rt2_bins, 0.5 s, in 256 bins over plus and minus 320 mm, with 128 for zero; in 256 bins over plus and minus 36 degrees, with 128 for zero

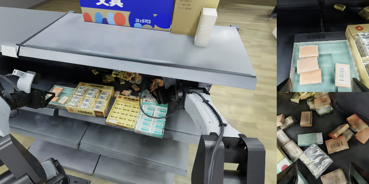R 411 -79 68, 55 59 -59, 72 -69 -2, 64. L 260 385 95, 84 -4 -54, -4 -100 0, 69. Camera -76 -99 557, 68 16 -72, 23 -97 0

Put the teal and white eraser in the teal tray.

0 135 148 118 113 145 149 91 128 128 128 128 128 128 72
